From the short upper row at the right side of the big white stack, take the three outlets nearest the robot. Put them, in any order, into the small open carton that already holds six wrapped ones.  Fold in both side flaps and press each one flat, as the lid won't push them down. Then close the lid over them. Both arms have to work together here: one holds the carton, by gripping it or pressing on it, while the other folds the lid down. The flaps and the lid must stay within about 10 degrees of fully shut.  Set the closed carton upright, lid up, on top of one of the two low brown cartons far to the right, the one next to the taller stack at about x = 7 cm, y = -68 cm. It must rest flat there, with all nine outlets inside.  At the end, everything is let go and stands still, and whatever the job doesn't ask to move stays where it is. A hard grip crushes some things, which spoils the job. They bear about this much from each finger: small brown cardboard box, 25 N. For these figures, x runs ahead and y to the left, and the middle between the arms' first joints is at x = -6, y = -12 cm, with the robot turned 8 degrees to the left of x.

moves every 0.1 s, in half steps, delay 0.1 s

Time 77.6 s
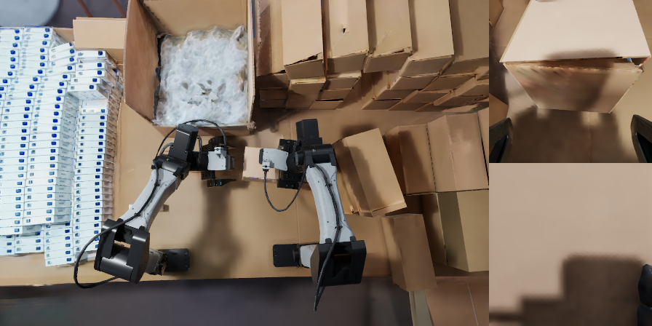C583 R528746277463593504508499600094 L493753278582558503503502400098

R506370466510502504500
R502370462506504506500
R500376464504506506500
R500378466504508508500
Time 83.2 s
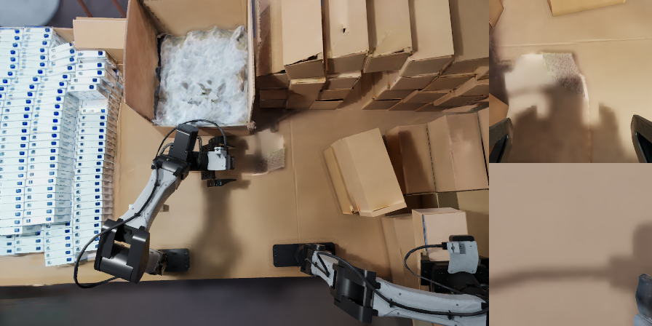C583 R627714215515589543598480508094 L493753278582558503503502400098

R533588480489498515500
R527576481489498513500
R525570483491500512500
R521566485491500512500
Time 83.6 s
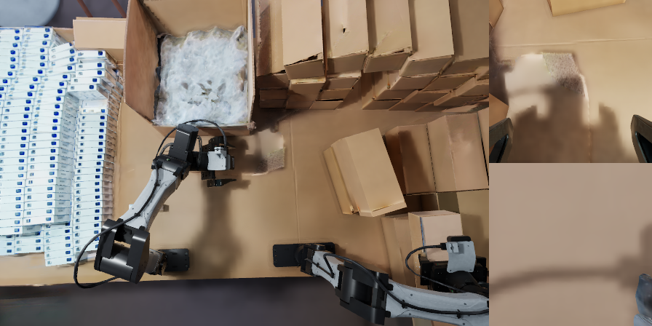C583 R629720214512590541598483509094 L493753278582558503503502400098

R517564489493500514500
R515564489493500514500
R514562491493500514500
R514560491493500514500
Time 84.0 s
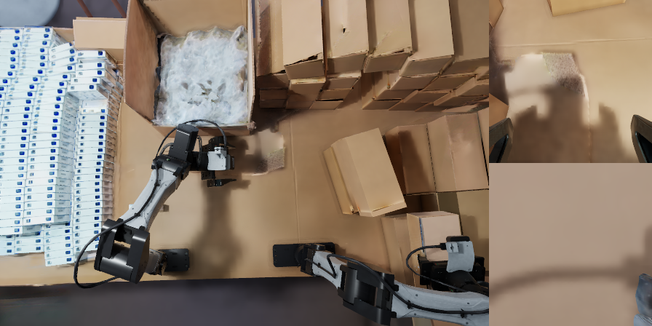C583 R630724214509591541599486509094 L493753278582558503503502400098

R512560491493500514500
R512558491493500514500
R508554494493500512500
R508548494493500512500
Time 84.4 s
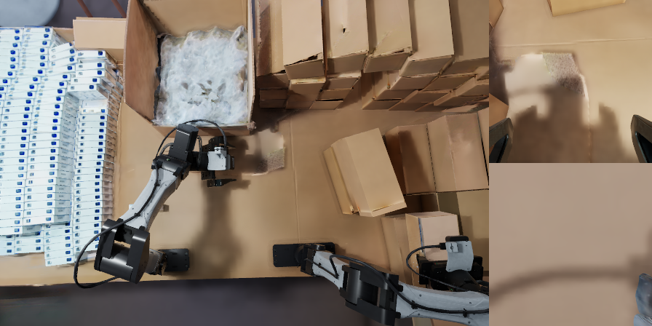C583 R630726213508591541599488509094 L493753278582558503503502400098

R506544494493500510500
R506542492493500510500
R506542492493500510500
R506542492493500510500
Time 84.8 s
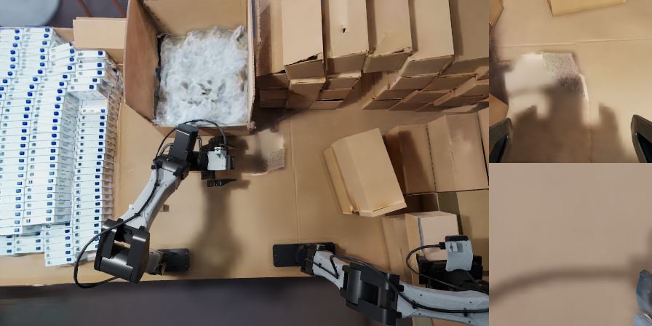C583 R630727213507591540599488510094 L493753278582558503503502400098

R506538494493500510500
R506524496494500506500
R502510496
hold
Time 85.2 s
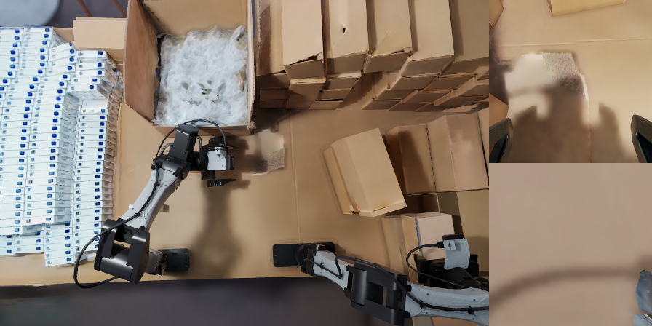C583 R632732213503593537599492511094 L493753278582558503503502400098

R496498500
R496498500
R496496500
R496496500
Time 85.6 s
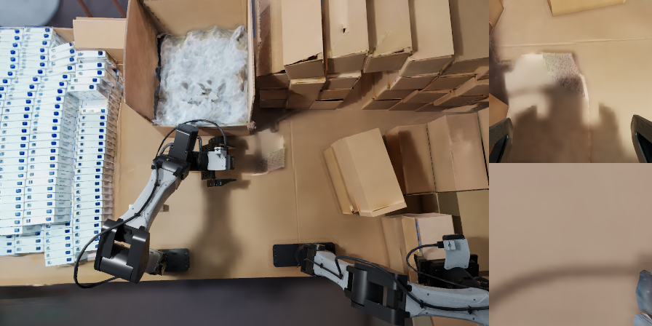C583 R632732213503593537599492510094 L493753278582558503503502400098

R496502500500502504500
R494508498
R494512498500500506500
R494516498500500508500
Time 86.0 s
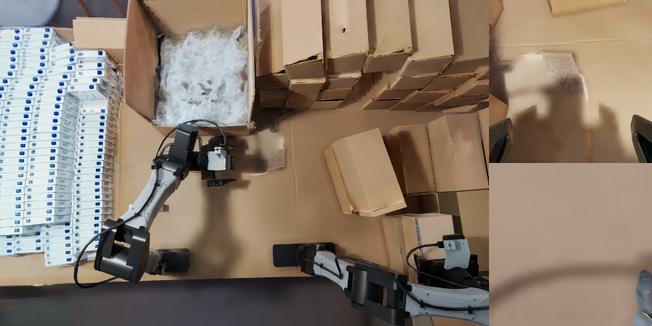C583 R631732213502593537599494510094 L493753278582558503503502400098

R498518496500500508500
R498520496500500508500
R496524496500500510500
R496524496500500510500
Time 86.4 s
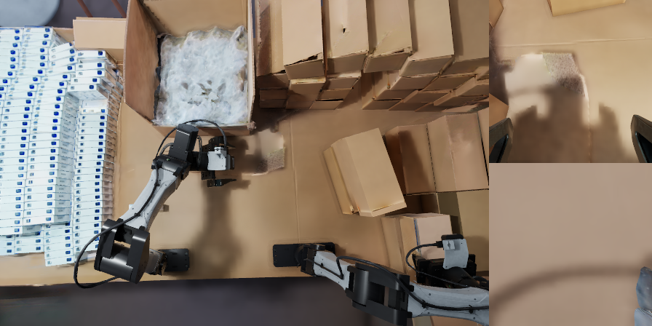C583 R631735212500593537599497510094 L493753278582558503503502400098

R498522496500500508500
R498524496500500508500
R500524496500500508500
R500522496498500508500
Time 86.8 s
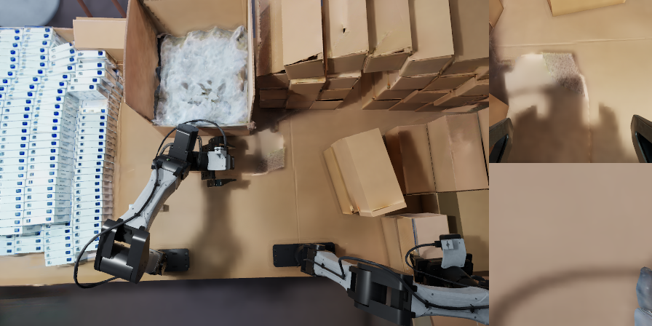C583 R630737212497593537600499510094 L493753278582558503503502400098

R500524496498500508500
R498524498500500506500
R498522498
R498524498
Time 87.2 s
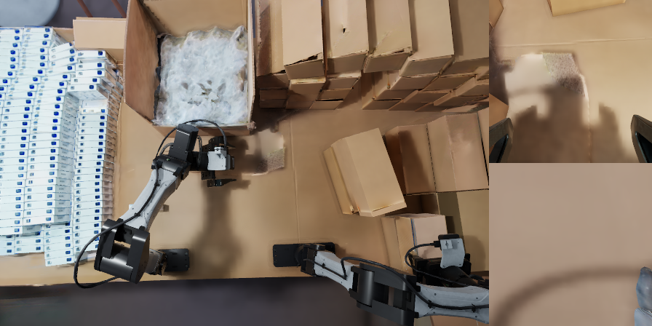C583 R630739212496593537600501510094 L493753278582558503503502400098

R500524498
R500526498
R500528498
R500530498
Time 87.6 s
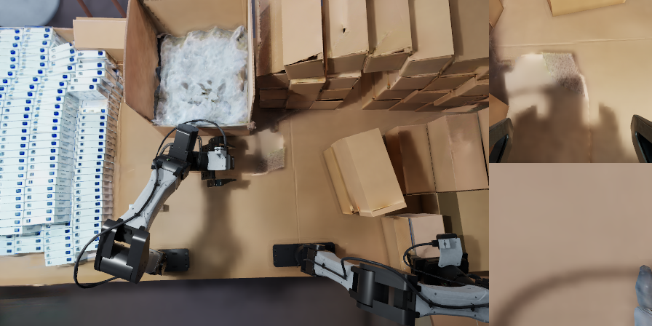C583 R630741212495593537600501510094 L493753278582558503503502400098

R500530498
R500534496
R500500500500500500500
hold
